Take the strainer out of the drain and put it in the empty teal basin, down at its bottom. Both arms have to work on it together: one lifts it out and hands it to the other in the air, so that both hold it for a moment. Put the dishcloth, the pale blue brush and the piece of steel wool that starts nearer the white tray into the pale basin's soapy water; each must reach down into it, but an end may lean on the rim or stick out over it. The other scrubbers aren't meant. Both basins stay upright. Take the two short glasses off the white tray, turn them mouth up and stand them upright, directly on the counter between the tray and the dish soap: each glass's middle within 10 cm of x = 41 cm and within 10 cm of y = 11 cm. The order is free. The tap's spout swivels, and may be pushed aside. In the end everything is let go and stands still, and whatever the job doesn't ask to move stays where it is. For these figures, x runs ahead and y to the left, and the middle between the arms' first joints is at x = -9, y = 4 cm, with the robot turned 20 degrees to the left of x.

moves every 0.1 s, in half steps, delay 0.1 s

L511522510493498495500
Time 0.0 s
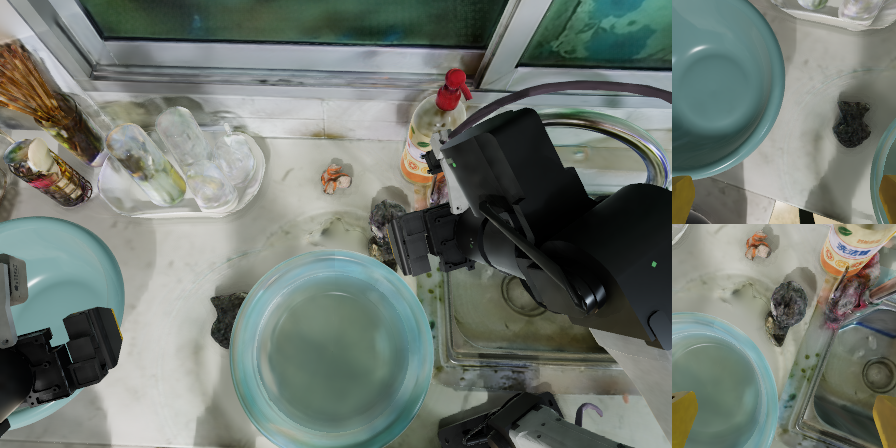C569 R534617292486589544595501531094 L428616259483587547596504527094

L522544521486496493500
L539584540476492485500
L547608551469486480500
L552622557465482479500
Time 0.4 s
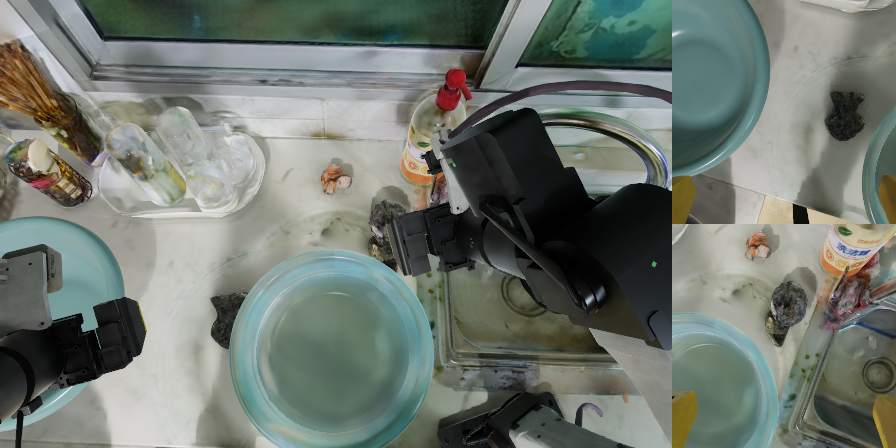C569 R534617292486589544595501531094 L433624263489591539597501526094

L554624558463478480500
L550620550468478482495
L548618545472478483495
L542606532477480487491
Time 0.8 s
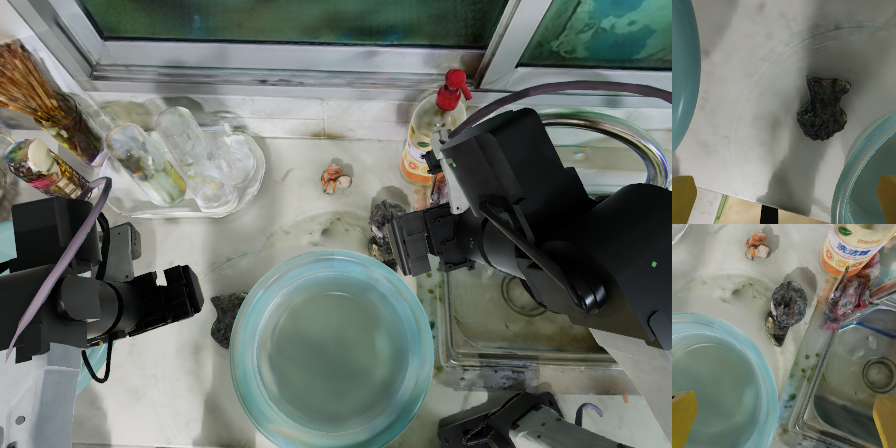C569 R534617292486589544595501531094 L441643272497598520595496531092

L540598525481484489493
L534580519484488490492
L531568515486490491495
L525548513492492493500
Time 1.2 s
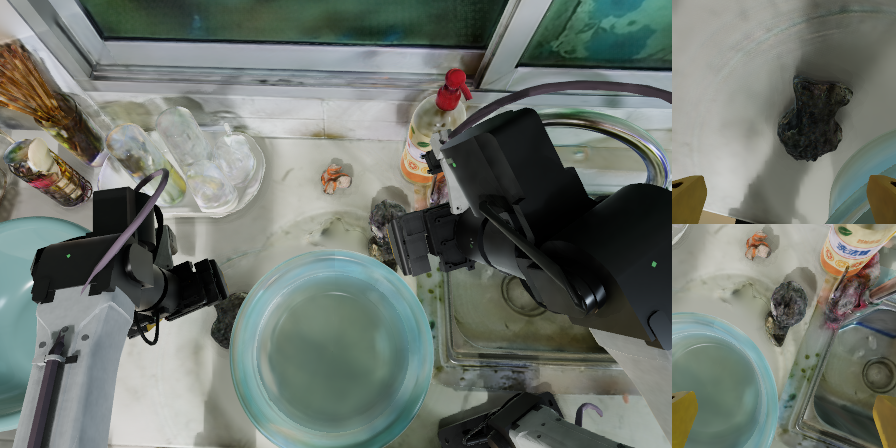C569 R534617292486589544595501531094 L447660276501600507592496538081

L522536510494494494500
L516520508498496495500
L512512507
L509508503
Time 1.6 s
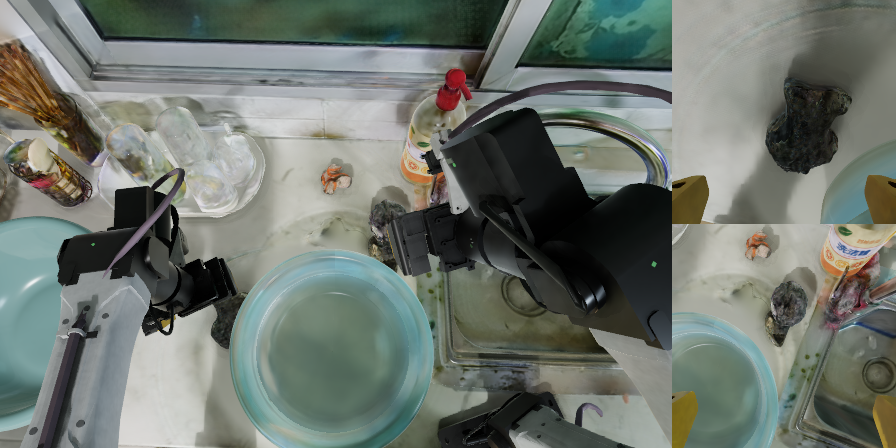C569 R534617292486589544595501531094 L449666277503600503591496541079

L509508503
L509506503
L509506505
L508506503
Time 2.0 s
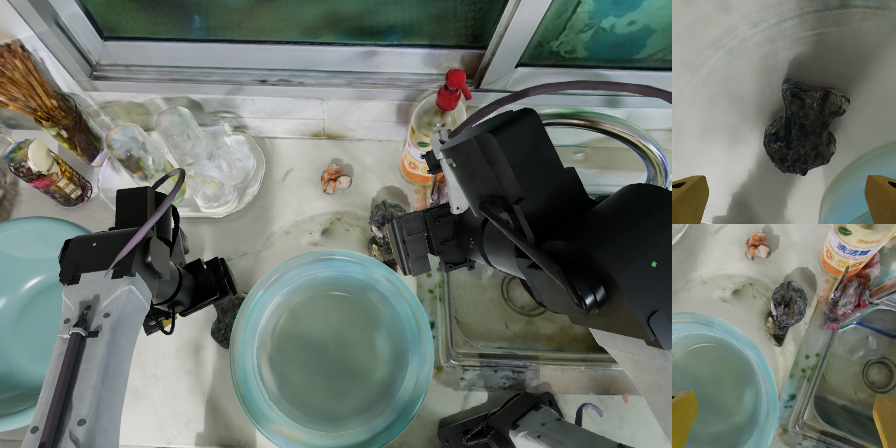C569 R534617292486589544595501531094 L450667278504600503591495542079

L504506501
hold
hold
hold
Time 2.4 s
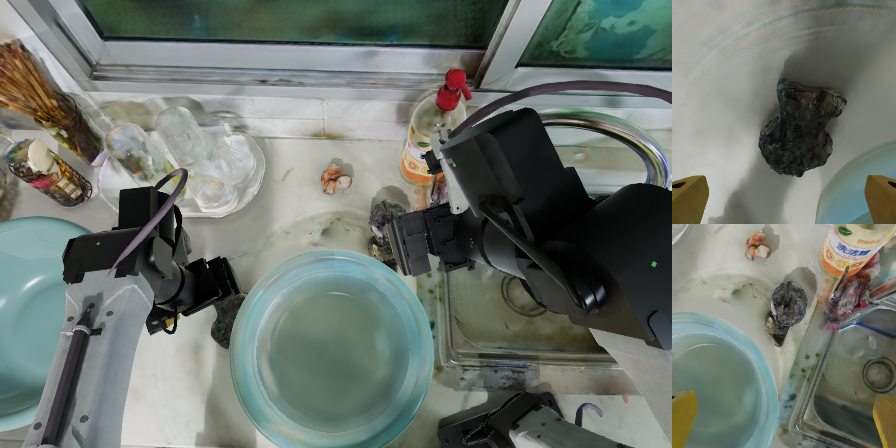C569 R534617292486589544595501531094 L450667278505600503591494542079

hold
L502512507490500492500
L503524516479498486500
L502534529470498478500
L501532539469498474500
L500524540477498475500
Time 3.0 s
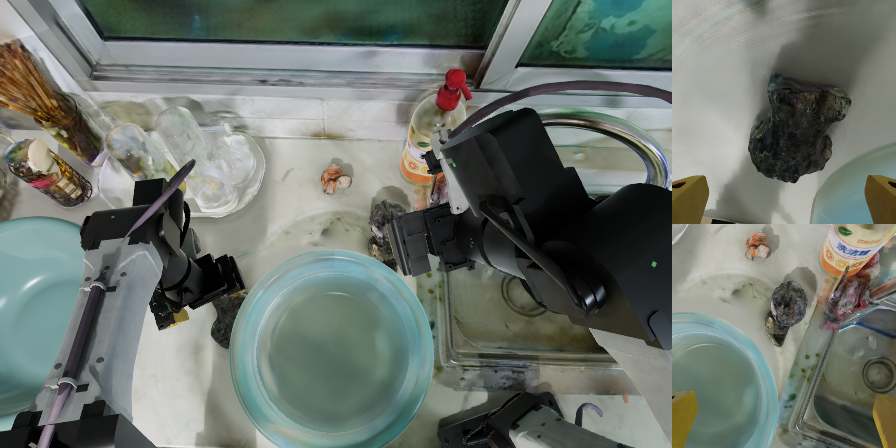C569 R534617292486589544595501531094 L452673278511599489590495543079

L495522537485498477500
L499520525493498485500
L503522516498498489500
L506524506501500492500
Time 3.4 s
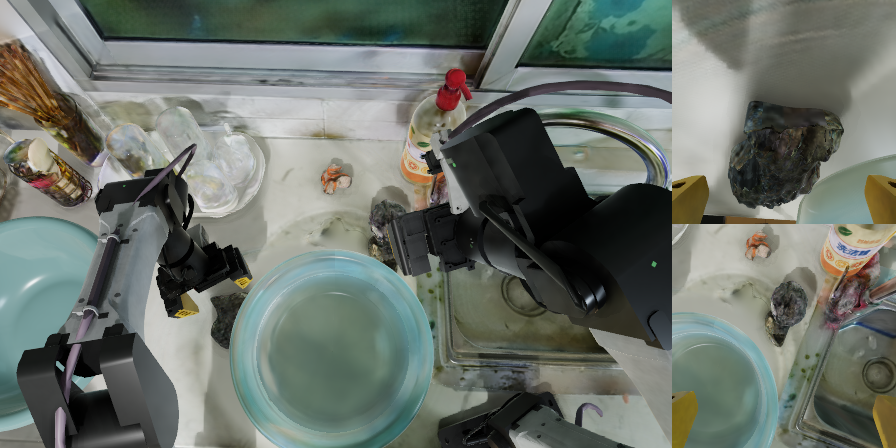C569 R534617292486589544595501531094 L453680283522594474589492546079

L508528503
L509532493
L508532484
L507526488
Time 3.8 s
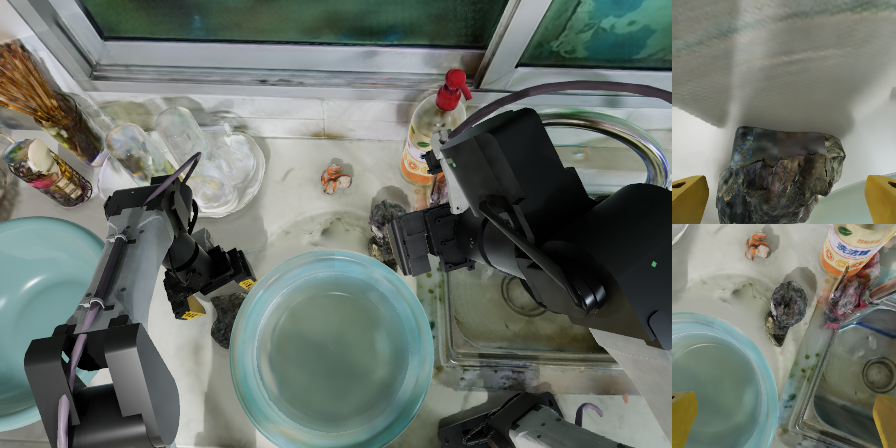C569 R534617292486589544595501531094 L454686282525593475588489546079

L508522490
L506512496
L503504497
hold
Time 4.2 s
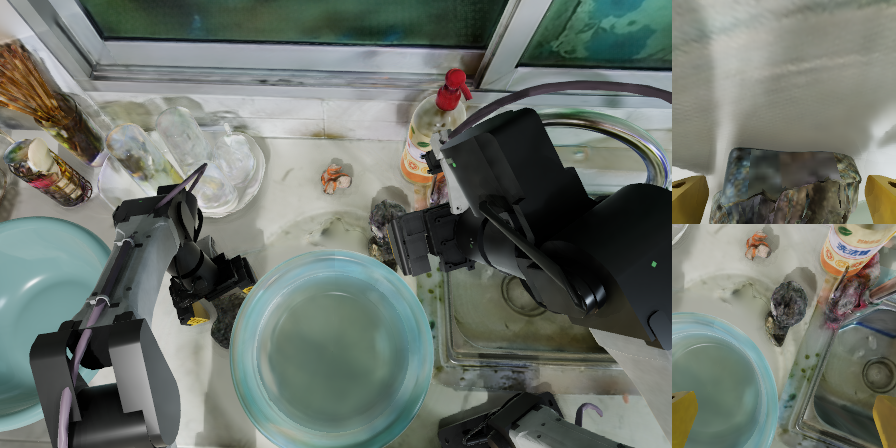C569 R534617292486589544595501531094 L455690281525593474588489546079

hold
L500498500500500500495
L500498500500500500495
L500498500500500500492
L500498500500500500492
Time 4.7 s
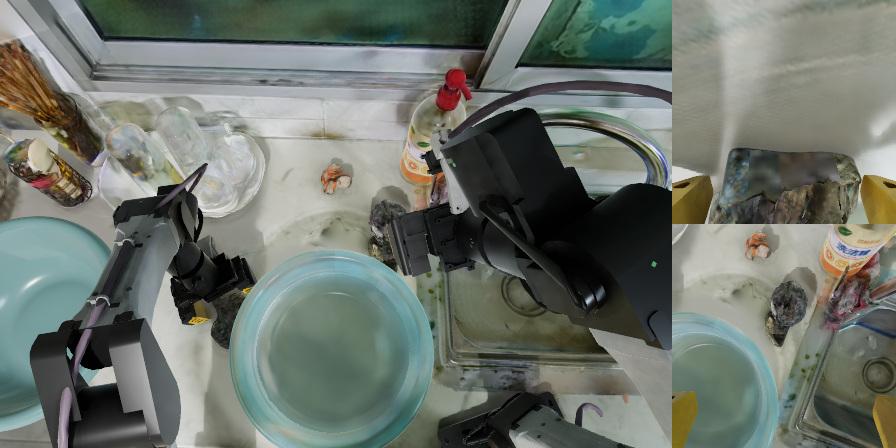C569 R534617292486589544595501531094 L455690281525593474588489546074

L500498500502500501492
L500498500502500501492
L500498500500500500492
L499496502502500501492
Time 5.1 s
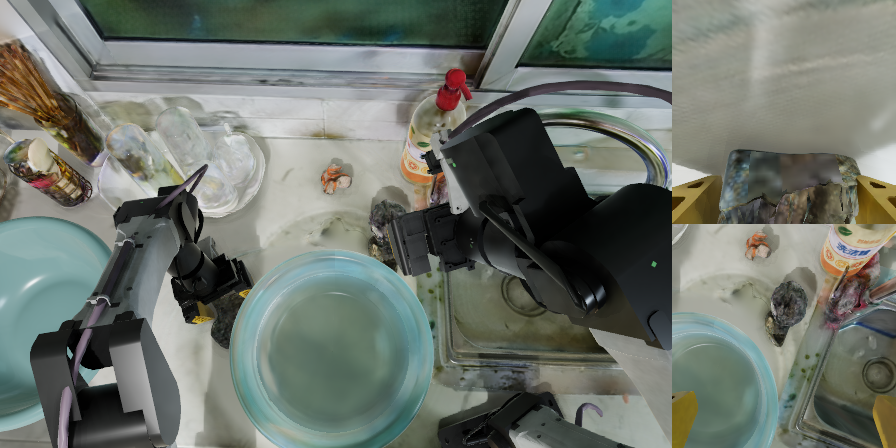C569 R534617292486589544595501531094 L455690281525593474588489546063

L499496504502500501492
L499496502502500501492
L499496502502500501492
L499496502502500501492
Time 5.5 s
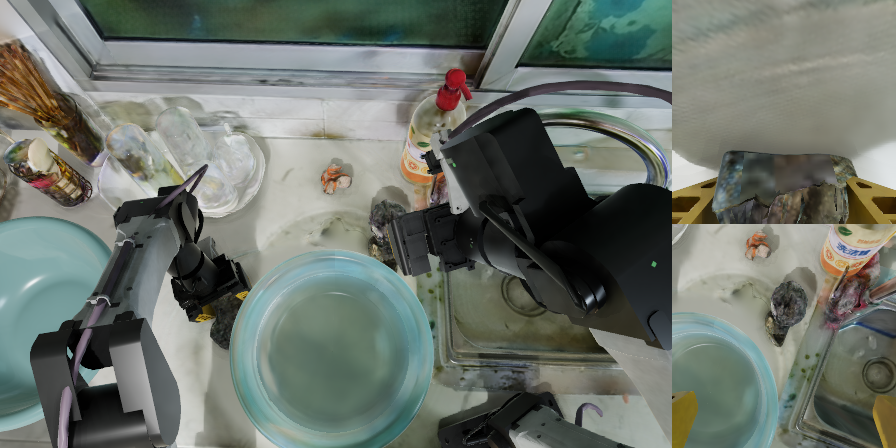C569 R534617292486589544595501531094 L455690281525593474588489546052

L499496502502500501492
L499496502502500501492
L499496502502500501495
L499496502500500500495
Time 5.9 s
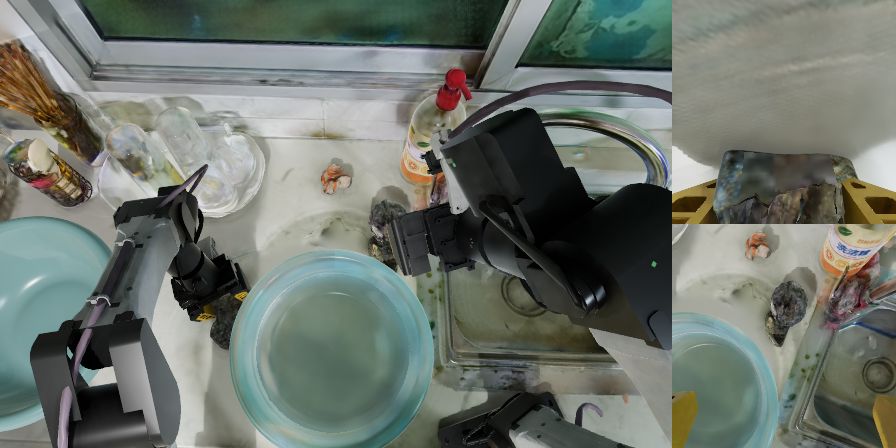C569 R534617292486589544595501531094 L455690281525593474588489546047

L499496502500500500506
L499496502
L501498504
L501498504
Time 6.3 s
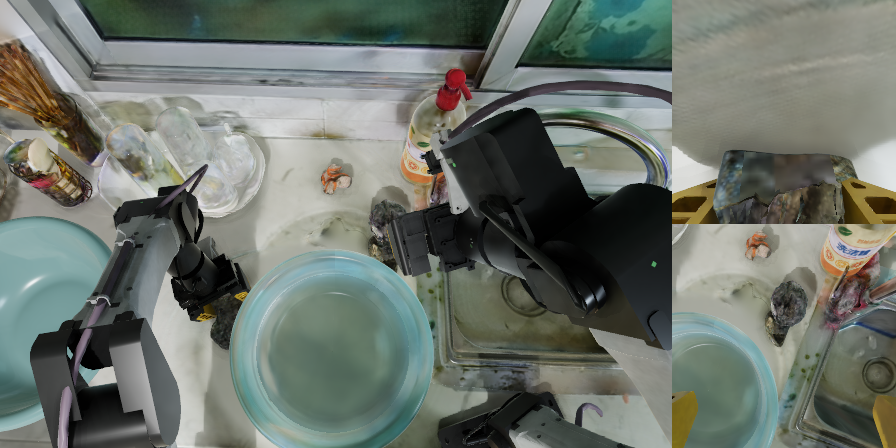C569 R534617292486589544595501531094 L455690281525593474588489546047

L499498502
L499498504
L499498504
L499498504
L501498504
L499498504
L501498504
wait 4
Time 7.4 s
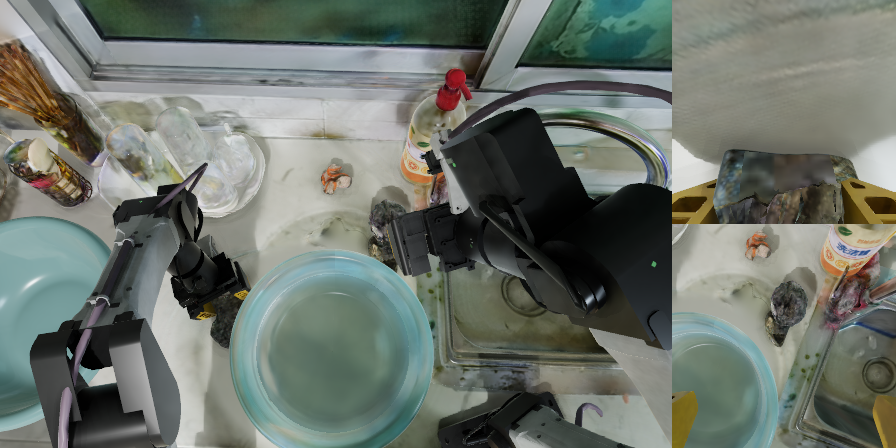C569 R534617292486589544595501531094 L455690281525593475588489546046

hold
L486484503
L471468509
L456446516502500501500
L446436521
L456414529508504507500
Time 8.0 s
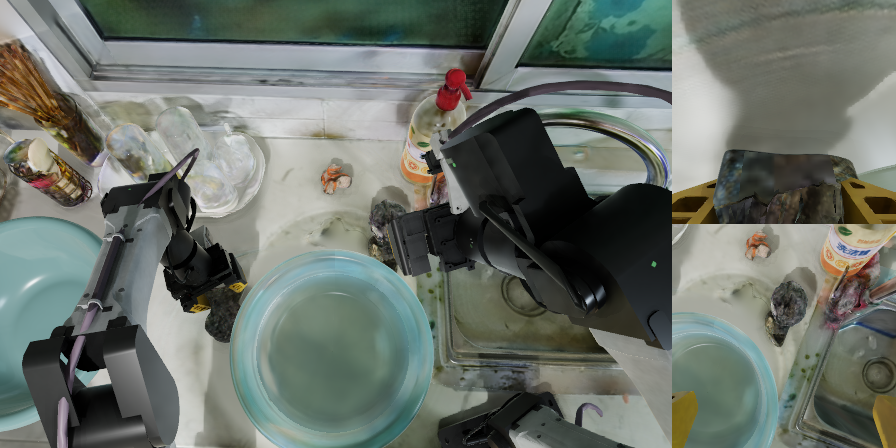C569 R534617292486589544595501531094 L453682284526594475588488546046

L476398536512506513500
L514394516515510516500
L538394495517510519500
L571402457518510521500
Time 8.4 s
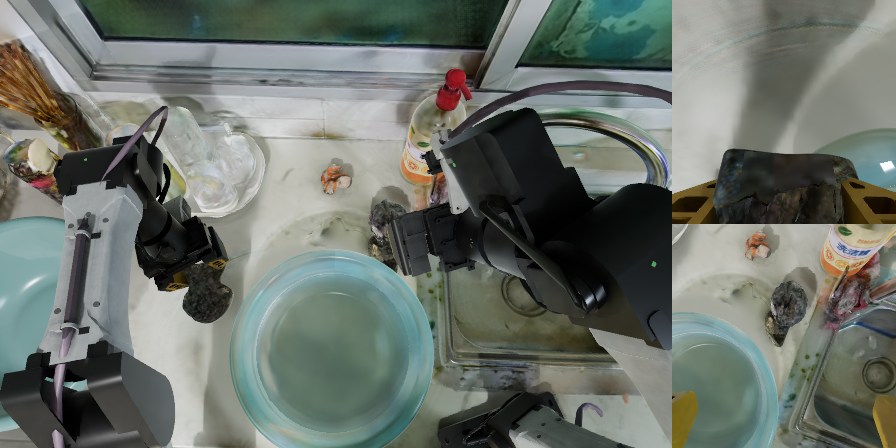C569 R534617292486589544595501531094 L451664288521596482589489543046

L584400439522506523500
L594444417522504523500
L597494409517500523500
L590550405509498522500
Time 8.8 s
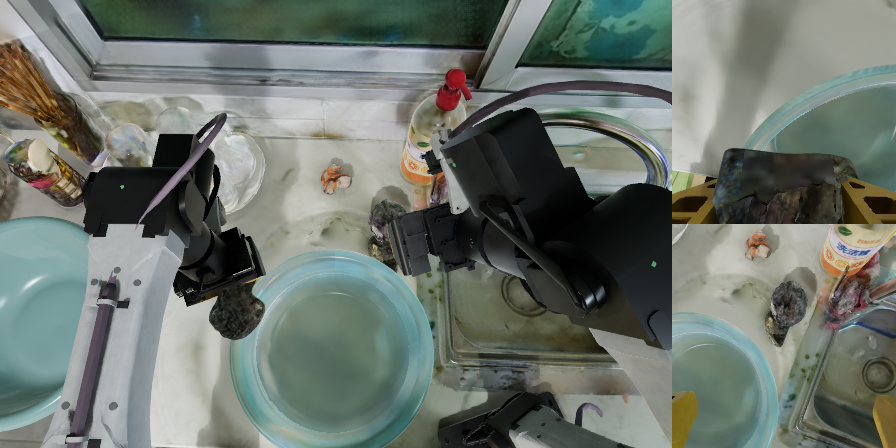C569 R534617292486589544595501531094 L466649281512599495593490535046

L580580408505494521500
L561598420505492521500
L545606429503490520500
L522608446500488517500
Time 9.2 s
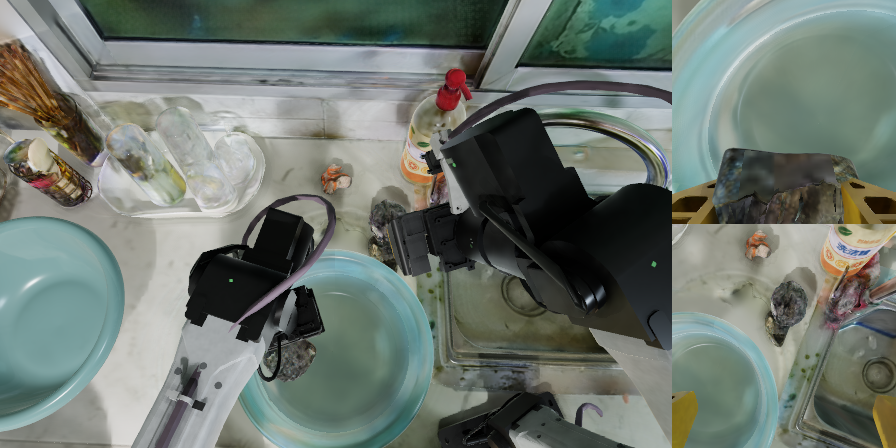C569 R534617292486589544595501531094 L487660267504600504596494529046

L506606460499488515500
L494592470500490513500
L491580473498494512500
L487564476496496511500
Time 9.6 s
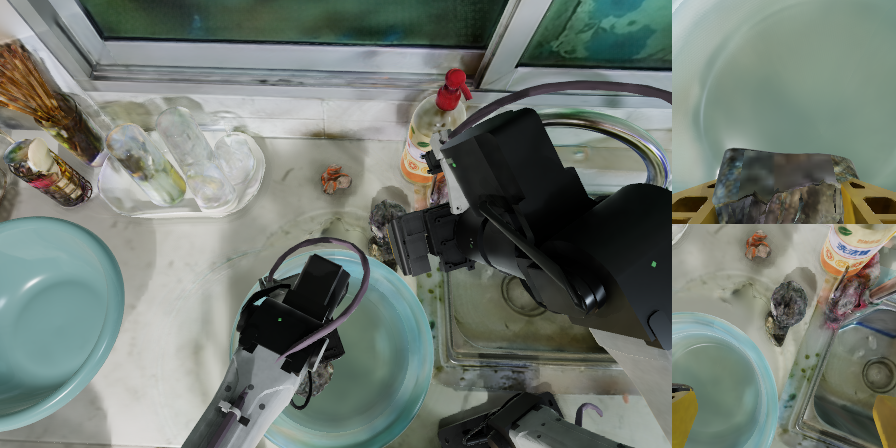C569 R534617292486589543595501531094 L492674262501600507595496532046

L484554479496496511500
L483542483494498511500
L481534482492498510500
L480530484492498510517
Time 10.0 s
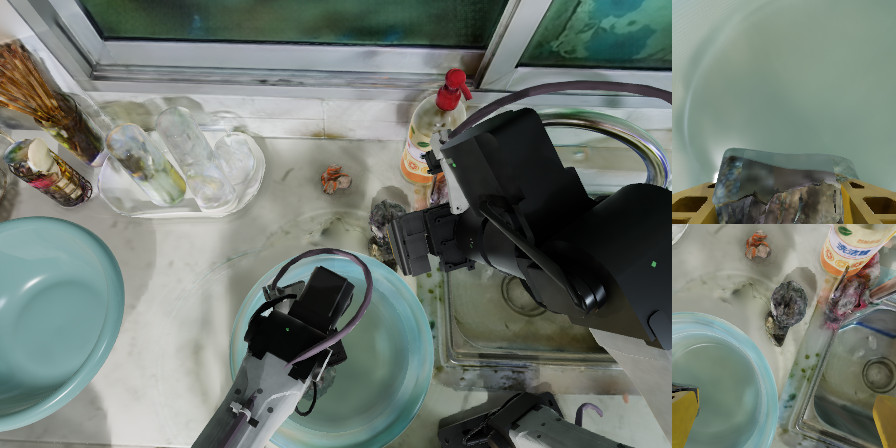C569 R534617292486589543595501531094 L492679261501600509594496533046

L482528485494498511517
L482528485494498511510
L482530485492500510500
L483524488493500508500
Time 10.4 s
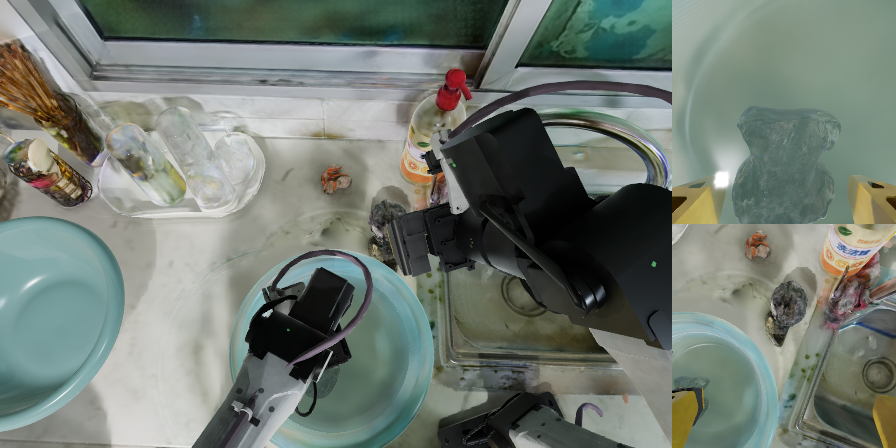C569 R534617292486589543595501531094 L491680260499600507594498533062

L489512494
L494504498
hold
hold
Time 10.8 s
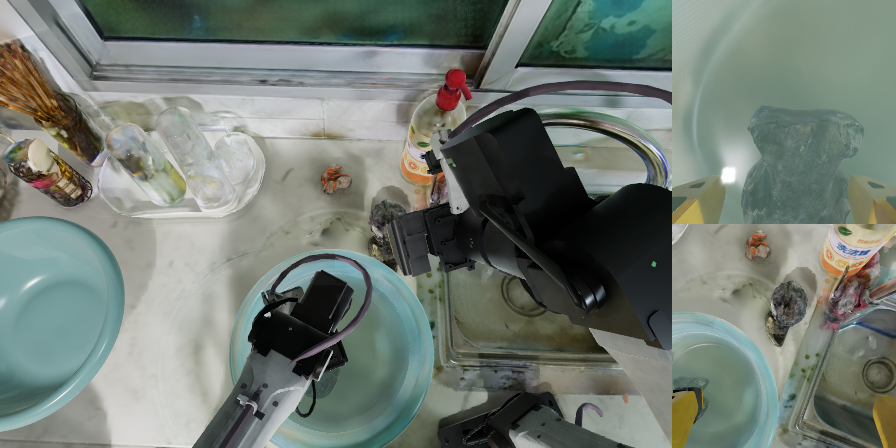C569 R534617292486589543595501531094 L490682259497600505594501533062

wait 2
R488520517 L500474500
R474540535 L500446500
R455574560494498498500 L499402508510498489500
R442600577491498495500 L507364528525494473500
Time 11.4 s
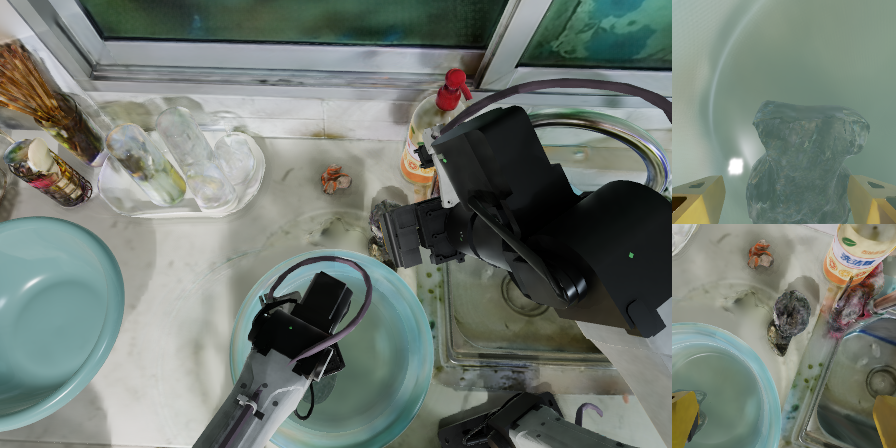C569 R531620297484588545595501531094 L489680257494600501594505533062

R436616583489496494500 L505344534537492456500
R436618583489496494500 L503346533541490445500
R439616580491496495500 L500372523541490440500
R439614580493494495500 L501392520538492437500
